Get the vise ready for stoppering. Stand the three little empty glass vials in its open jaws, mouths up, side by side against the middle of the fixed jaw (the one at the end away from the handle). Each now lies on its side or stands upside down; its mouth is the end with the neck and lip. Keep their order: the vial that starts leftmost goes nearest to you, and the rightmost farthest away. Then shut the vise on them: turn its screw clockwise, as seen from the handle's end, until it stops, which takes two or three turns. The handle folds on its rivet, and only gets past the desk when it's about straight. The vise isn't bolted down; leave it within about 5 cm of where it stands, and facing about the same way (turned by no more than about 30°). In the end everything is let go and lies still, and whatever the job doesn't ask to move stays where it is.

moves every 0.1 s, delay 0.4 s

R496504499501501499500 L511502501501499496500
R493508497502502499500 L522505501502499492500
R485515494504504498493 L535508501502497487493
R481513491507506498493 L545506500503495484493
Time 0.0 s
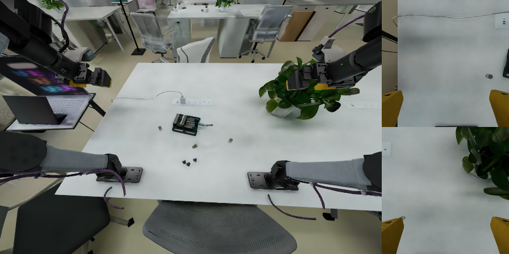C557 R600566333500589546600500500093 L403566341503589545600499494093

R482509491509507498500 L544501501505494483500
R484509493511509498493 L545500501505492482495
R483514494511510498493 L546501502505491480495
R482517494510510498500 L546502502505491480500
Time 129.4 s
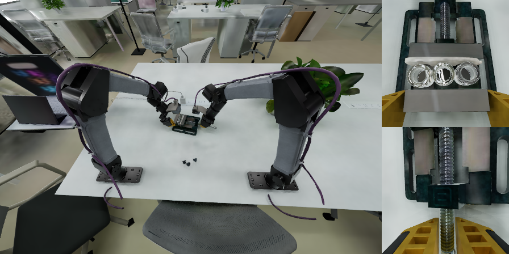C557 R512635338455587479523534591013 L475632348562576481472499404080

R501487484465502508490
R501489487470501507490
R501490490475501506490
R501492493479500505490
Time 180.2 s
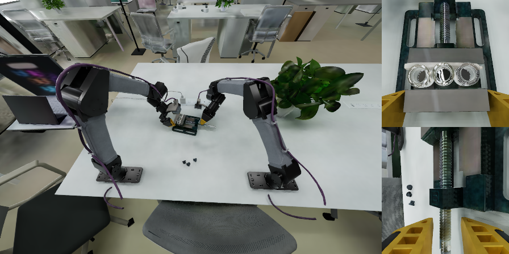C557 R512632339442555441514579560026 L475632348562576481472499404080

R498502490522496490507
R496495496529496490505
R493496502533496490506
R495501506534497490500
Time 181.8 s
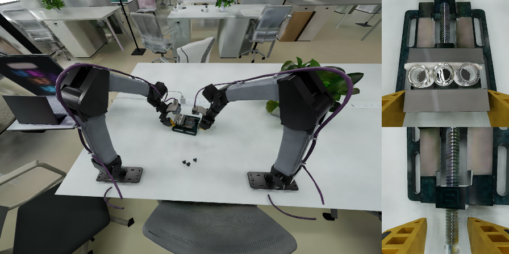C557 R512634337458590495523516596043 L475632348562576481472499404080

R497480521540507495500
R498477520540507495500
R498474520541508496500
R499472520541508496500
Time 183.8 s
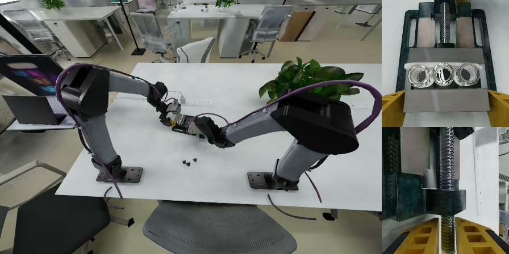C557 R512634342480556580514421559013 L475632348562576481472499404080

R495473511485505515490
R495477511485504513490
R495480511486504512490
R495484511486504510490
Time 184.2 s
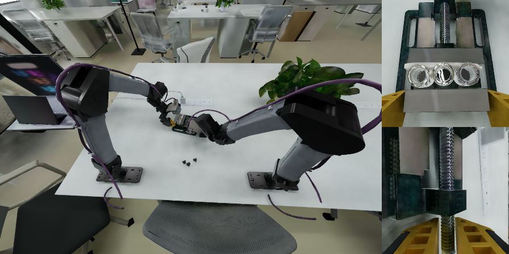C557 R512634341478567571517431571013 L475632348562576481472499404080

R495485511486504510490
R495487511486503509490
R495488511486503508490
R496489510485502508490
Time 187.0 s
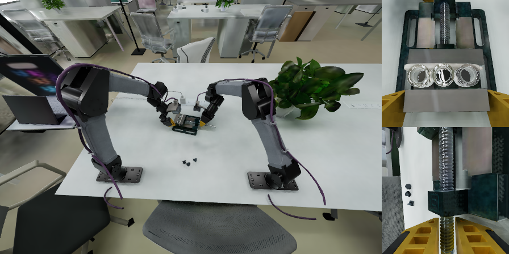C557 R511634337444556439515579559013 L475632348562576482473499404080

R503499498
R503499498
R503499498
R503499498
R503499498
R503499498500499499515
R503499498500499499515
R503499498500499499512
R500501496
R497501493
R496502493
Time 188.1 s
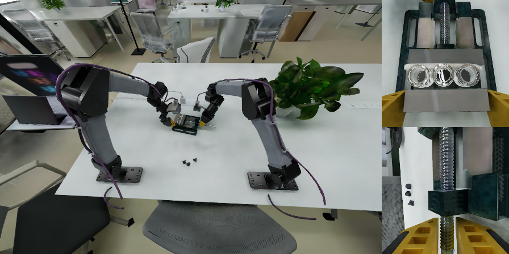C557 R511633337444556439514579559026 L475632348562576482473499404080

R495501492507498495505
R494500492515497493505
R493499494523498492508
R490496500530498492505
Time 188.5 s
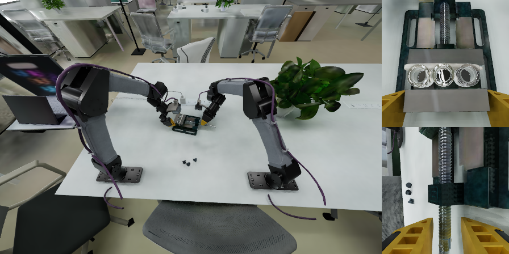C557 R512633338443556439514579560026 L475632348562576482473499404080

R488497506534499492506
R488502511534501492500
R490506514534503492500
R490506516534504492500
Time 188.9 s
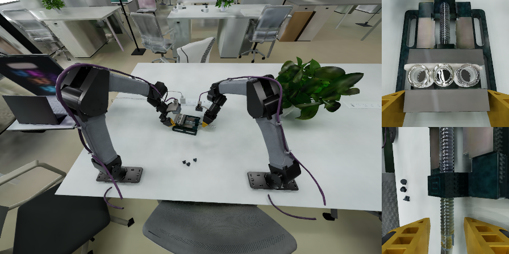C557 R514632335447565445516571569035 L475632348562576482473499404080

R489503517535505493500
R488499519536505494500
R488496521537506495500
R488494522537506495500
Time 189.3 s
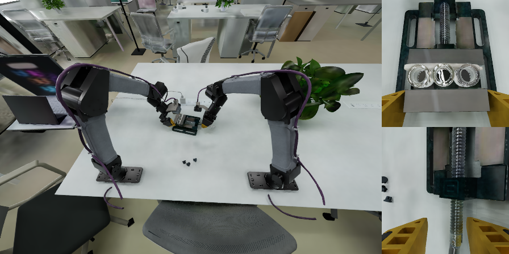C557 R514633335452580464518549585038 L475632348562576482472499404080

R488493523538507496505
R487491523538507497505
R487488523538508498500
R487484524539509499500
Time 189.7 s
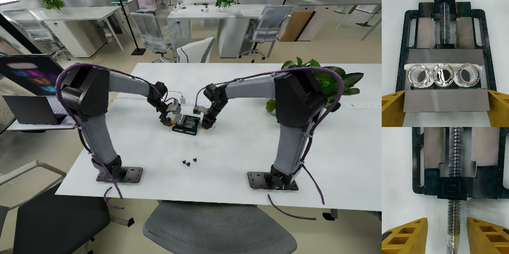C557 R514634336459590487521523595038 L475632348562576482472499404080

R488481524539508499500
R488478523540508500500
R488476523540508500500
R489475521541508501500
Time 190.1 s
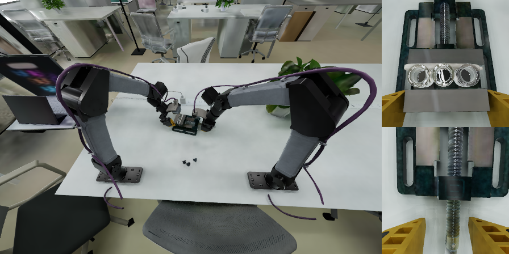C557 R514635337465593511521496598043 L475632348562576482472499404080

R490474521541509501494
R491472520541509502494
R492473518542509502492
R494474516542509502495
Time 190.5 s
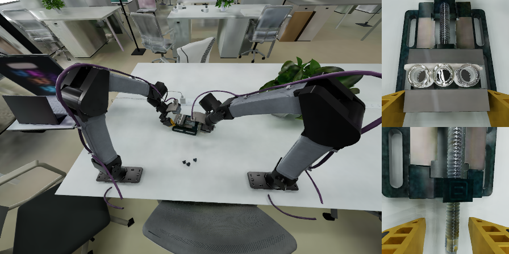C557 R514635338472589536519469593043 L475632348562576482472499404080

R495472514542509502493
R495471513542509503495
R495473512533508505484
R496478510524508506484
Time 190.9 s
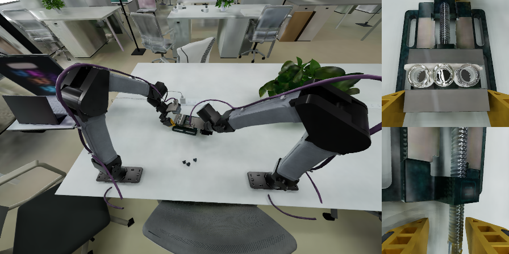C557 R514637339479578559515443581033 L475632348562576482472499404080

R496478508517507508486
R496483504513506508489
R496482505512507509490
R496482505512507509495
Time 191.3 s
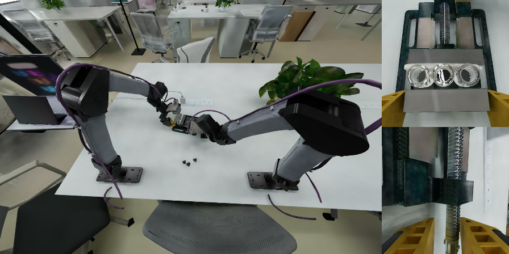C557 R514634341482561577512424564015 L475632348562576482472499404080

R496482504512507509495
R493475509505506514495
R490469514498506519490
R487469512491505520490
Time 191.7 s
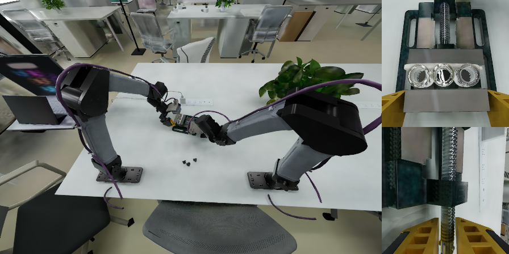C557 R514634341483561577511423563013 L475632348562576482472499404080

R486470512486504521490
R486476512484505520490
R487482512484505518490
R487484512484505517490
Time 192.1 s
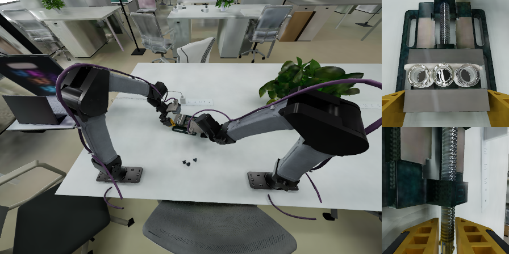C557 R514634341481567571513430570013 L475632348562576482472499404080

R487486512484505516490
R487487512483505515490
R487488511483505515490
R487490510482504514490
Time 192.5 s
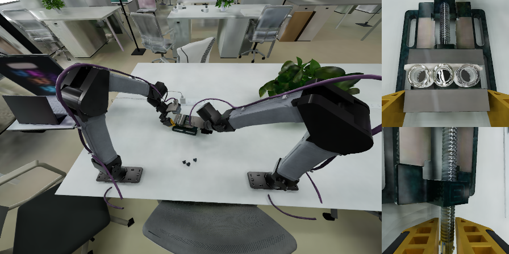C557 R514635340476583550518453587013 L475632348562576482472499404080

R488491510482503513490
R488492509481503512490
R489493508481503512490
R489493507481503511490
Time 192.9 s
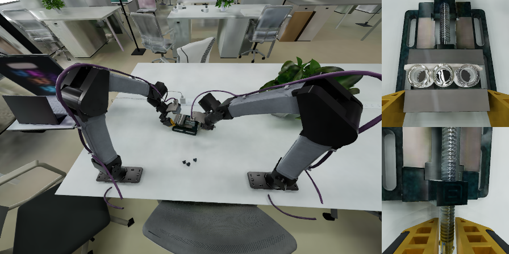C557 R513635339470592526520479596013 L475632348562576482472499404080

R490494506481503510490
R491495505481503510490
R491495504480503510490
R492496503479502510490
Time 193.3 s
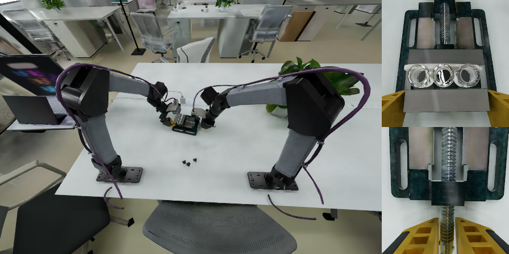C557 R513635338463593500521508597013 L475632348562576482472499404080

R493496502478501510490
R493496501477501511490
R493496500476502511490
R493496500476502511490
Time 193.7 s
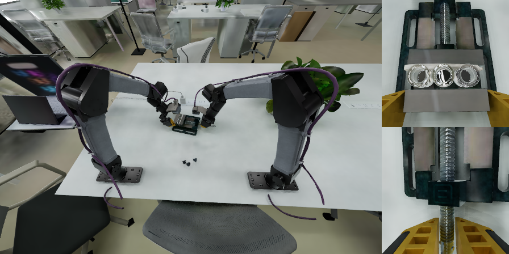C557 R513635337459588478522533592013 L475632348562576482473499404080

R494496500476503511490
R494496499475503511490
R495496499475503510490
R495497499482503508490
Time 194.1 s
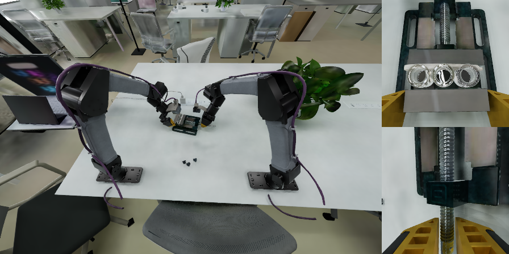C557 R513634337454577456520557580013 L475632348562576482472499404080

R495497500489503506490
R495498500494504505490
R495498501496504504490
R495499501496504504490
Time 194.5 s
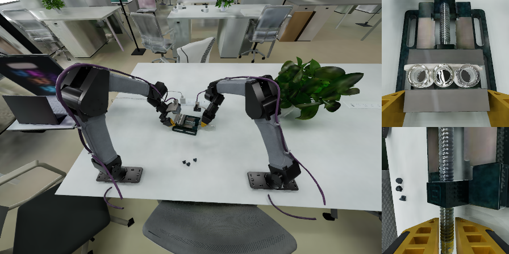C557 R513634336450562439516575564013 L475632348562576482472499404080

R495499501496504504490
R495498501496504504490
R495499501496504504490
R495499501496504504490
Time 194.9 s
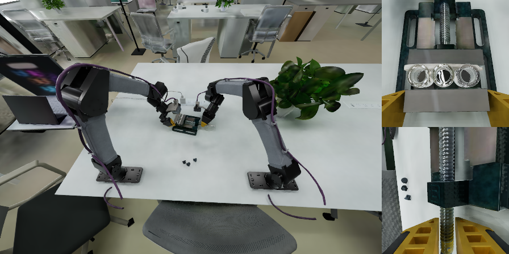C557 R513634336449560438515577562013 L475632348562576482472499404080

R495498501496504504490
R495498501496504504490
R495498501496504504490
R495499501496504504490
R495499501496504504518
R495499501497504504518
R495499501497503503514
R495503496
R494505492
R495507490498498497500
R498503493501499496500
R501498496505499495500
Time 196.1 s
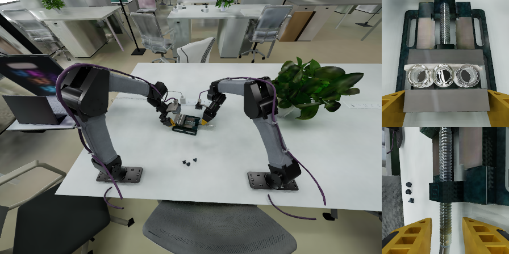C557 R513632339443556440514578561029 L475632348562576482472499404080

R505495500506501494506
R509491505508502493506
R514482510511504492509 L499500500500500500514
R518477512512505492506 L499500500500500500514
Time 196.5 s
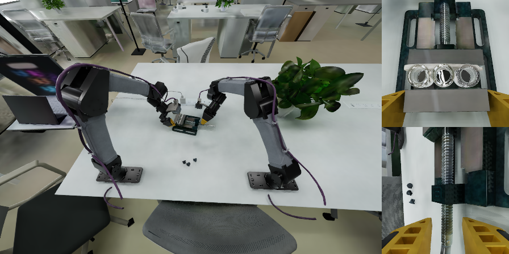C557 R513631339442556440514579560029 L475632348562576482472499404080

R521470508512506491512 L500500500500500500510
R522467506512506490509 L502499505
R517474502510505491505 L502499505
R515471502510505492508 L500485511503497498500
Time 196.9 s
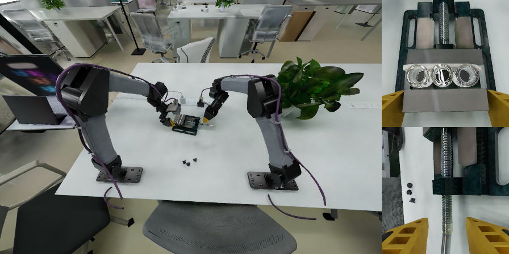C557 R517627341441559445518576563040 L475632347561577480470498404092

R516467500510506493508 L497472516505496497500
R514476499507505493507 L495463516505496496500
R512485497504504493500 L493454516504496496500
R507496495502503492500 L493447516505496496500
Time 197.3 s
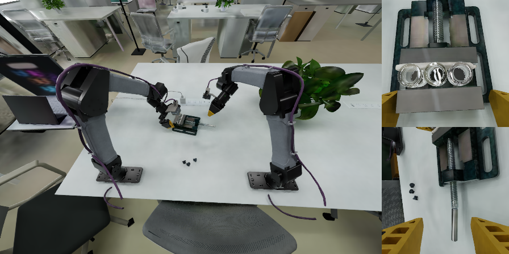C557 R522616344439565455524570568052 L475633347561577480469499405092

R503503493500501492500 L493446517506495495500
R502503493500501492500 L495452518506495495500
R501502493501500493500 L497459520506495495500
R501502493501500493500 L498464523507494495500
